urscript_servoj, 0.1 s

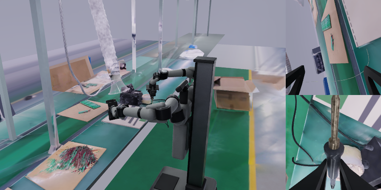R joints -110 83 -81 -131 -1 13 -92, 356 -231 106, 13 -25 -96, 90 43 1, 17. L joints -72 95 -64 -120 -3 -24 -9, 494 212 132, 72 -59 -37, -29 23 -93, 89. Torso joints 279. Base. Camera -376 1591 830, 38 -86 -34, -91 -41 0
servoj([-1.9207, 1.4539, -1.4087, -2.2835, -0.0091, 0.2345, -1.6052]) # right
rq_move(206) # right
servoj([-1.2490, 1.6601, -1.1102, -2.0898, -0.0600, -0.4176, -0.1623]) # left
rq_move(3) # left
set_torso([0.279])
set_base([0.000, 0.000, 0.0000])

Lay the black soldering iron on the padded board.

servoj([-1.8931, 1.4118, -1.3710, -2.3215, -0.0091, 0.3248, -1.6180]) # right
rq_move(255) # right
rq_move(0) # left
set_base([0.000, 0.000, 0.0005])
